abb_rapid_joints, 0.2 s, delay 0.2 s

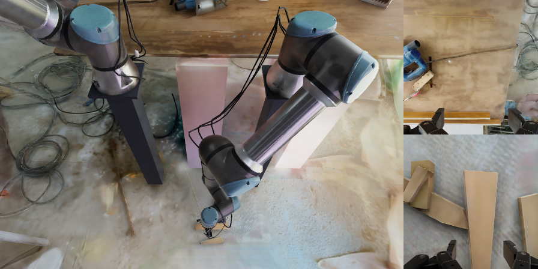R joints 212 44 49 -181 -96 25, -281 -34 -794, 12 2 -99, -98 -13 -12, 67. L joints 72 -126 112 -102 -82 -16, 375 350 406, 45 0 -89, 0 100 0, 88. Camera -616 -16 607, 55 2 -84, 3 -100 0
T_ROB_R: MoveAbsJ [212.1,44.0,49.4,-180.5,-96.3,25.0], vmax, fine, tool0;
T_ROB_R: g_MoveTo 66.9;
T_ROB_L: MoveAbsJ [72.1,-125.6,112.0,-102.3,-81.8,-15.8], vmax, fine, tool0;
T_ROB_L: g_MoveTo 87.6;

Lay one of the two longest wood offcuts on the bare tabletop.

T_ROB_R: MoveAbsJ [213.0,48.9,40.9,-176.3,-97.3,26.0], vmax, fine, tool0;
T_ROB_R: g_MoveTo 67.0;
